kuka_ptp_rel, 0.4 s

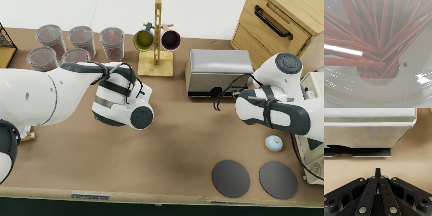R joints 24 -1 -18 -141 -4 156 8, 546 -320 69, 30 1 -95, 4 -100 0, 0. L joints -12 16 -24 -128 85 139 -124, 565 148 14, 66 28 -70, 40 -92 1, 84. Camera 2 6 857, 53 -1 -85, 3 -100 4

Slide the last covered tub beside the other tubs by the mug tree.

R: GRIP(0.0)
L: PTP_REL {A1 2.39, A2 2.61, A3 2.30, A4 3.79, A5 1.64, A6 2.74, A7 2.94}
L: GRIP(44.5)
